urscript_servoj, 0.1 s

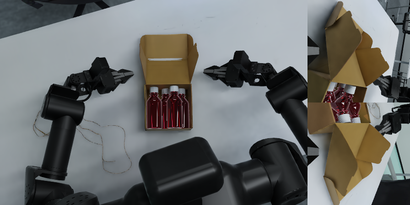R joints 20 -41 -3 -111 -20 19 51, 353 -229 86, 39 77 -51, 85 -51 -13, 0. L joints -18 29 -30 -93 9 23 -62, 421 41 83, 4 -86 -51, -98 -12 13, 0. Camera 101 43 1382, 16 -4 -99, -28 -96 0
servoj([0.3553, -0.7131, -0.0503, -1.9335, -0.3529, 0.3255, 0.8976]) # right
rq_move(255) # right
servoj([-0.3160, 0.5116, -0.5291, -1.6221, 0.1515, 0.4008, -1.0844]) # left
rq_move(255) # left

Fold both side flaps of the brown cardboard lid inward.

servoj([0.2515, -0.7345, -0.0387, -1.9072, -0.3824, 0.4229, 0.9173]) # right
servoj([-0.4469, 0.4652, -0.5630, -1.5091, 0.1392, 0.4269, -1.1486]) # left
